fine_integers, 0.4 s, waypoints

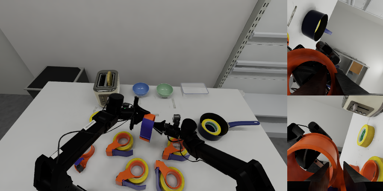R 327 1 184, 34 94 -1, 29 -11 -95, 19. L 347 21 244, 23 -94 -27, 44 -15 89, 12. Camera -65 38 802, 70 2 -72, 4 -100 2
32694,129,18402,-16004,234,-5116,1872,34699,2094,24392,17510,5775,-1111,1182

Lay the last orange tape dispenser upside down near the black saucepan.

32694,129,18602,-15965,232,-5127,0,34696,2095,24586,17486,5657,-1003,0
